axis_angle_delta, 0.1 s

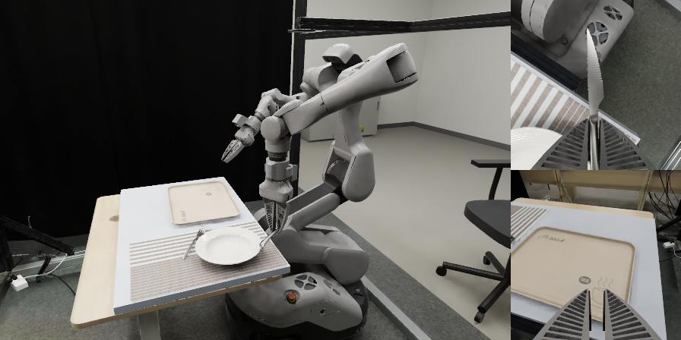R 410 -242 142, 71 20 -67, 25 -97 -1, 17. L 397 316 74, 0 0 -100, -56 83 0, 12. Camera 777 1157 611, -32 -88 -34, -94 34 0

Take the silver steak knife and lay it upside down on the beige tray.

right position: 0.0 0.0 0.0; gripper: 2.0
left position: 0.0 0.0 0.0; gripper: 0.0
